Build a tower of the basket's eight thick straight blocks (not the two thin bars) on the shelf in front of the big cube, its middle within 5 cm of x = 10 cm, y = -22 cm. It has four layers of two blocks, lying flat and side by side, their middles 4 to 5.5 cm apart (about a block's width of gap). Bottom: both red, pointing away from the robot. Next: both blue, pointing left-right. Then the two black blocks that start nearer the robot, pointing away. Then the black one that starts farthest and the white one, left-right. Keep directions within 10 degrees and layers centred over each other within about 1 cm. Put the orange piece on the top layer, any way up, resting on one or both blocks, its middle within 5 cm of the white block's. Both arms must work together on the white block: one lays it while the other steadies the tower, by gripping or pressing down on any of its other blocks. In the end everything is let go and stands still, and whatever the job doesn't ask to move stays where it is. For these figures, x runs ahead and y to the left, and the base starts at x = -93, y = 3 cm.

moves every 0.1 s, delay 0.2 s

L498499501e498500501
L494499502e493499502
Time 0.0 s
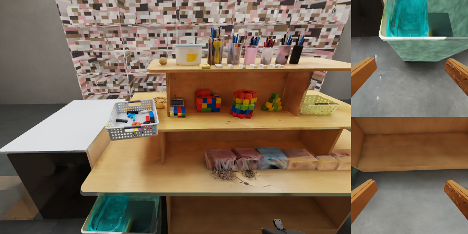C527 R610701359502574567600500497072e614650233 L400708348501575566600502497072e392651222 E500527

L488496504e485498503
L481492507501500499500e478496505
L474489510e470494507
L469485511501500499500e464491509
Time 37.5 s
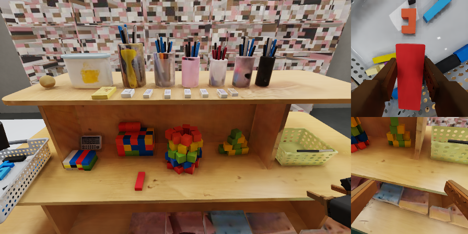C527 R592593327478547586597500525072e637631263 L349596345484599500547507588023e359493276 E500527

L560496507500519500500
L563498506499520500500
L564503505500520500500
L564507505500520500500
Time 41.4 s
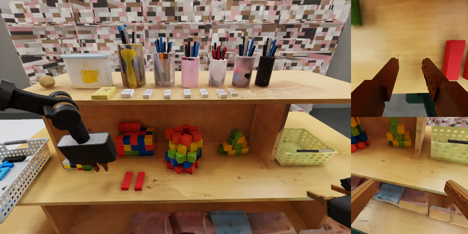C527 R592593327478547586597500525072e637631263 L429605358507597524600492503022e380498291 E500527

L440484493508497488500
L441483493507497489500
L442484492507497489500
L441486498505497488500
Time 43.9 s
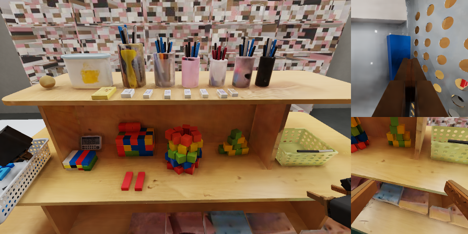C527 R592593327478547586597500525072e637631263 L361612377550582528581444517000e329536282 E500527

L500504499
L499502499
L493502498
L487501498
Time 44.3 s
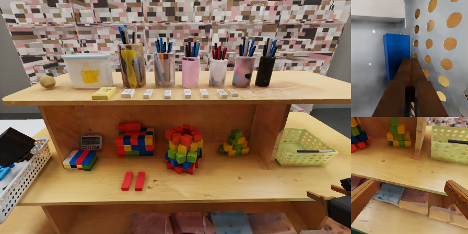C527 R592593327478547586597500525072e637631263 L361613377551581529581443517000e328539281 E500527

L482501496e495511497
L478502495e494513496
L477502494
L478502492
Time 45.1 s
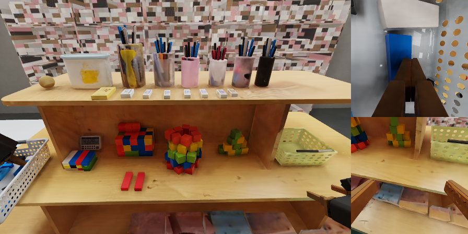C527 R593593327478547586597500525072e637631263 L347613374551581529581443516000e325542278 E500527

L500487498500498520536
L498492496500498533536
L501490496501500526529
L502493497501500518518e504485498
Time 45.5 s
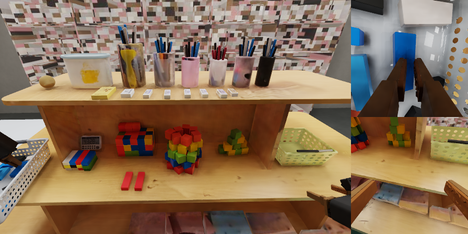C527 R592593327478547586597500525072e637631263 L344612371528592528591465521013e325537276 E500527

L500498498500500509507
hold
hold
hold
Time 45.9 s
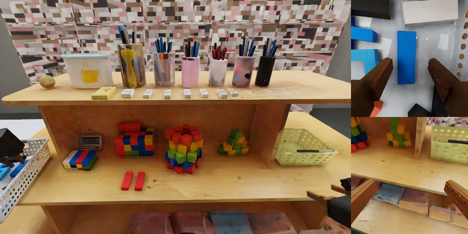C527 R592593327478547586597500525072e637631263 L345610370507595529597486521036e327531275 E500527

hold
L499507501
L498514501
L498516500
L499516499
L500509499500500500495
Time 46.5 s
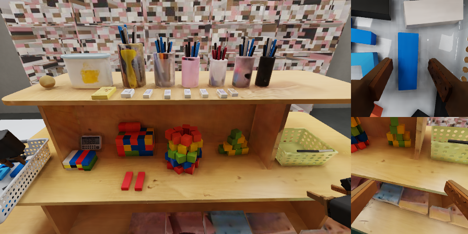C527 R592593327478547586597500525072e637631263 L344613371507595530597486521036e326531275 E500527

L500502499500500500495
L500500500500500500491
L500500500500500500491
L500500500500500500491
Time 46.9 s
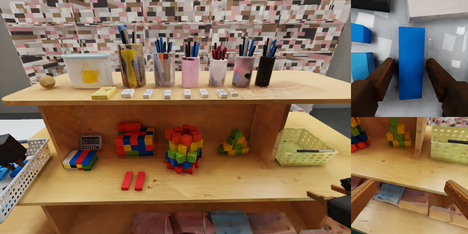C527 R592593327478547586597500525072e637631263 L344616371507595530597486520030e326533275 E500527

L500500500500500500491
L500500500500500500492
L500500500500500500495
L499500500500500500495
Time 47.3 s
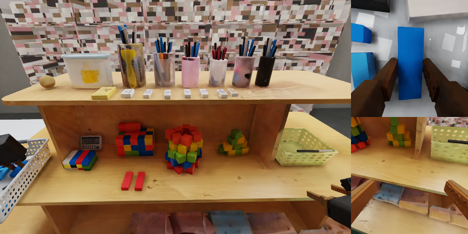C527 R592593327478547586597500525072e637631263 L344616371507595530597486520024e326533275 E500527

L499491499500499500506
L500481499
L504464501
L506451501
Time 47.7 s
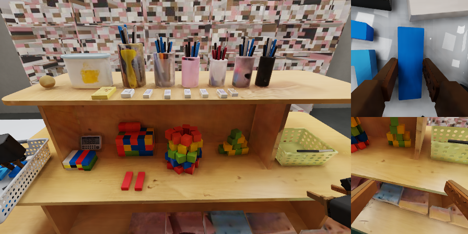C527 R592593327478547586597500525072e637631263 L344614370507596529597487521024e326532275 E500527

L508461500
L509475500
L505488500
L501497501
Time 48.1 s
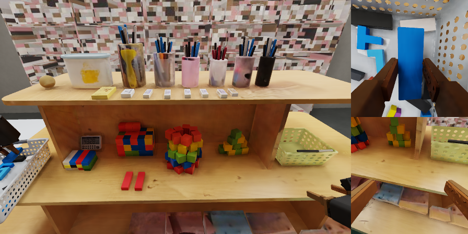C527 R592593327478547586597500525072e637631263 L347598370507595530597486521024e328526274 E500527

hold
hold
L508499494500498500500
L515497489500495500500
L529493480500489500500
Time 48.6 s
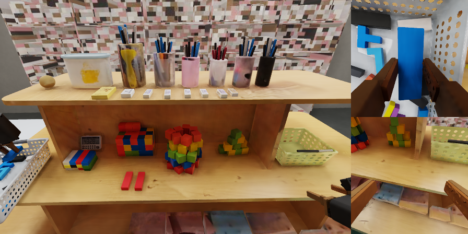C527 R592593327478547586597500525072e637631263 L348596370507595529597487522024e329524273 E500527

L541492471500485500500
L549491468500484500500
L553491469500483500500
L557495478500482500500
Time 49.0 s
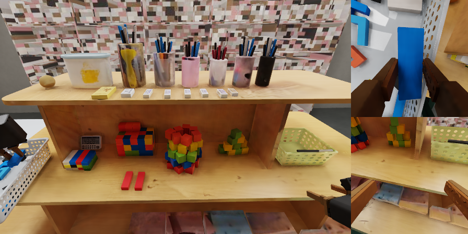C527 R592593327478547586597500525072e637631263 L362594360501595530590486541024e330519270 E500527

L560499486500481501500
L560503497500482501500e560457527
L560506505500483501500e570463530
L560507509499483502500
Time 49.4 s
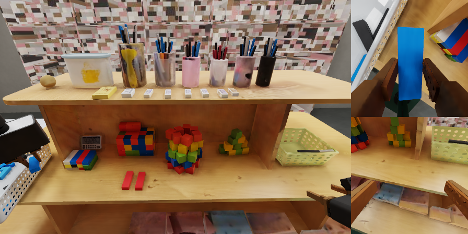C527 R592593327478547586597500525072e637631263 L387592351493595529574485566024e344505274 E500527

L561509510499483501500
L561509511500483501500
L561509511500483501500
L562510510500483501500
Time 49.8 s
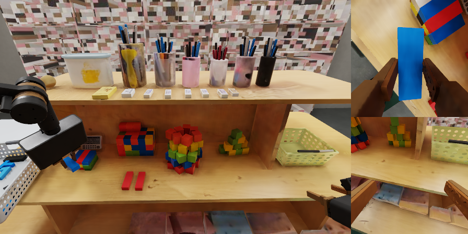C527 R592593327478547586597500525072e637631263 L413595354484595526552486584024e375495286 E500527

L562509510500483501500
L562510510500483501500
L562510510500483501500
L559513511500483500500
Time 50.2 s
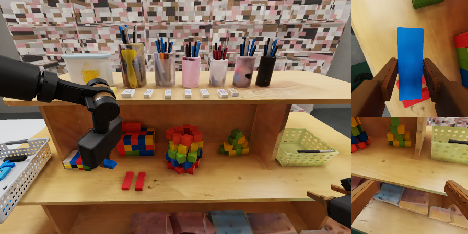C527 R592593327478547586597500525072e637631263 L440598359477595520527486595024e406500295 E500527

L556516511500484500500
L531519505500490500500e539530505
L510521502500495500500e517515502
L500510501
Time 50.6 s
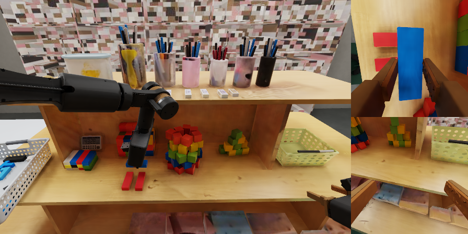C527 R593593327478547586597500525072e637631263 L465605362473595514502486599024e431515300 E500527

L499503500
hold
hold
hold
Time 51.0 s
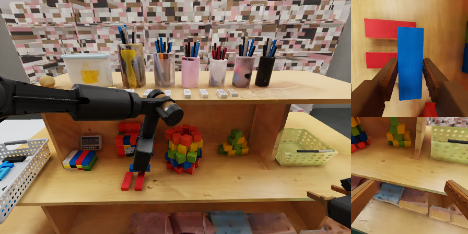C527 R592593327478547586597500525072e637631263 L464607363472595513499486599024e434517300 E500527

L494504500
L488508499
L487510499
L488511500
L493510500
L498510500
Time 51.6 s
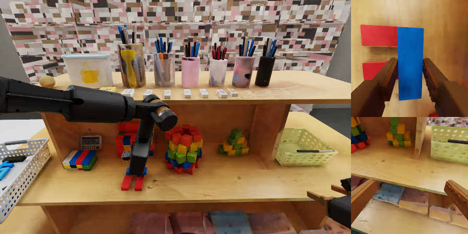C527 R592593327478547586597500525072e637631263 L460611362472595513500487599024e432516301 E500527

L500506499500500500514
L499502499500500500513
L499500500500500500507
hold
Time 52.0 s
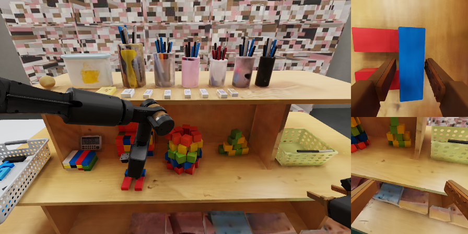C527 R592593327478547586597500525072e637631263 L459614363472595513500486599033e431517301 E500527

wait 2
L499490499
L498480499
L477478495499504496495
L456479489499508492495
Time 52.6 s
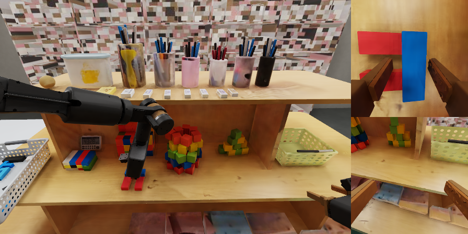C527 R592593327478547586597500525072e637631263 L458610362472595513500487599036e425513300 E500527

L442481486499508490491
L438485484499509489491
L437487484498509489491
L437487484498508489493
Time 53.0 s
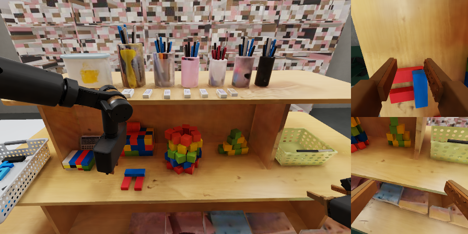C527 R592593327478547586597500525072e637631263 L436603357487598513512488599024e399501295 E500527

L438488484499508489500e417499471
L438488484499509489500e420508467
L438488483498509488500
L438489483498508488500
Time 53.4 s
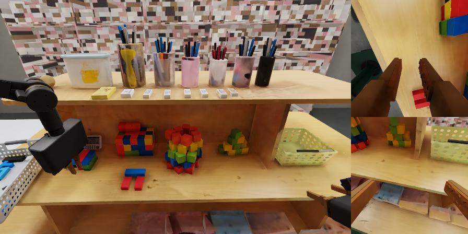C527 R592593327478547586597500525072e637631263 L409598350505599511525488596017e364501285 E500527

L438492484498508489500
L439494484498508489500
L439500491497509489500
L438505499496509489500
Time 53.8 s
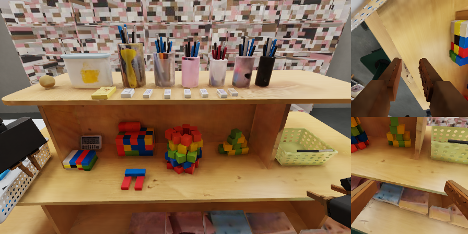C527 R592593327478547586597500525072e637631263 L381595343522597504537488592017e336513273 E500527

L450521505496507491500
L464535508497506492500
L485533504497503496500
L502526500e501504506
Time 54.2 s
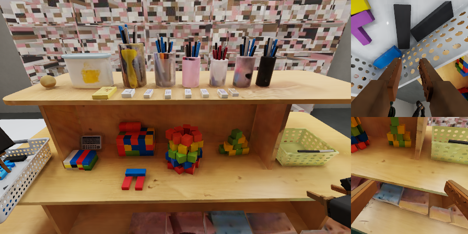C527 R592593327478547586597500525072e637631263 L361600345534594497546486587017e327524271 E500527

L504512499
L501502499
hold
hold
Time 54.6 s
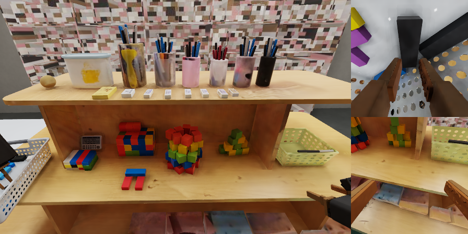C527 R592593327478547586597500525072e637631263 L360609344536593494547487587017e327528274 E500527

hold
L503505500501500500483
L507510500501499500483
L507511500500498500493
L506511500
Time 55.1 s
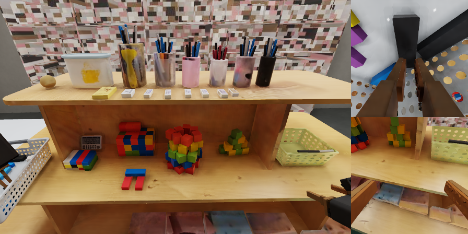C527 R592593327478547586597500525072e637631263 L362610345536593496547486587000e327528274 E500527

L504510499
L501509499
L499505500
hold
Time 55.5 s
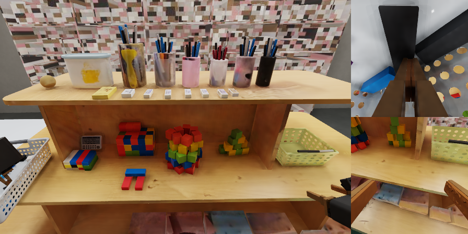C527 R592593327478547586597500525072e637631263 L363614345536593496546486588000e327529274 E500527

L494501502
L490501504
L485501507
L481501509
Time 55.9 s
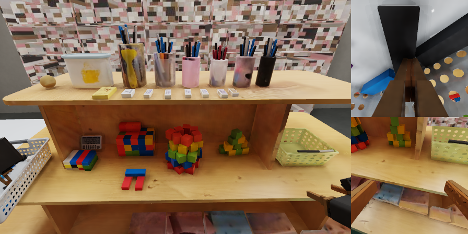C527 R592593327478547586597500525072e637631263 L362614346537593496546485588000e327529275 E500527

L482502511
L483502513
L488502516
L493502520
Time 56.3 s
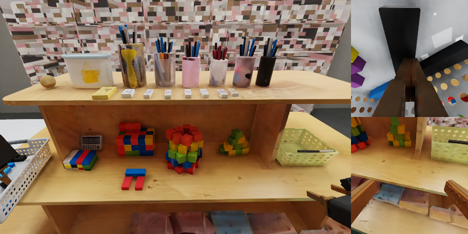C527 R592593327478547586597500525072e637631263 L354614351537593496546485588000e330531280 E500527

L494502521
L494502521
L495502520
L495503520
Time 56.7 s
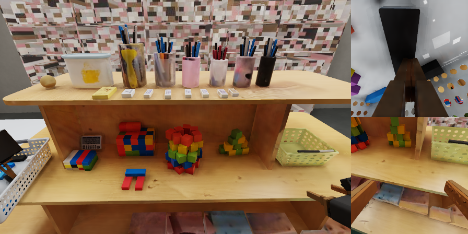C527 R592593327478547586597500525072e637631263 L351614359537593496545485588000e335532287 E500527

L494503516
L494503511
L497496506
L500490501e499505501
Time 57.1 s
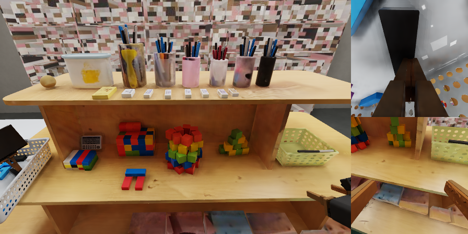C527 R592593327478547586597500525072e637631263 L349614367537593496546485588000e343537296 E500527

L501487500500500500516e497503498
L502487501500500499516
L500493501500500500512
hold
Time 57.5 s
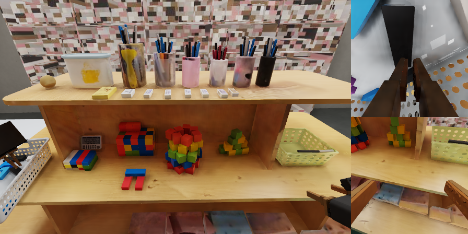C527 R592593328478547586597500525072e637631263 L348610367536593495546487588016e343538297 E500527

hold
hold
L505500492501503498500
L509500484503506497500
L515497470506512495500
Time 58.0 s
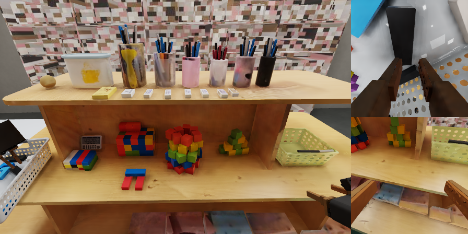C527 R592593327478547586597500525072e637631263 L349610366537593495548486587016e340537294 E500527

L522496458508517492500
L526495451509520491500
L528497446509521491500
L526496451509520491500
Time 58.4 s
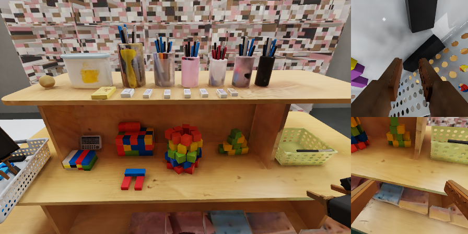C527 R592593328478547586597500525072e637631263 L358609349545589494565472571016e327538277 E500527

L526498454509520491500
L519502469507514493500
L512504482504508496500
L506503492501504498500
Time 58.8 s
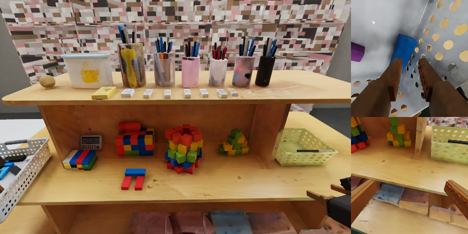C527 R592593328478547586597500525072e637631263 L367608331553584492576457549016e317544262 E500527

L501501499
hold
hold
hold
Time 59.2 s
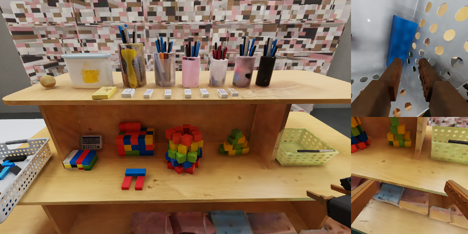C527 R592593328478547586597500525072e637631263 L369608328555583491577453543016e315547260 E500527

L503505498500500500484
L505510497500499500484
L506511497500499500493
L506511497
